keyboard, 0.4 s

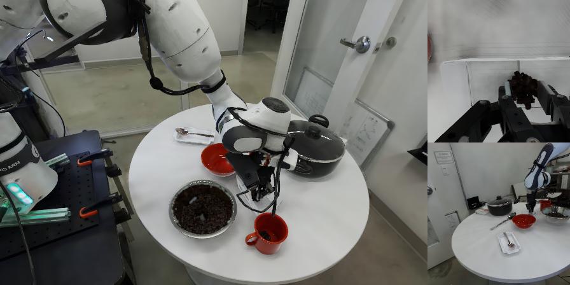R 161 624 490, 0 100 0, -40 0 91, 34. Camera 658, 2 64 77, 100 -3 0

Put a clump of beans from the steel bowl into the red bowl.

> r21 x1
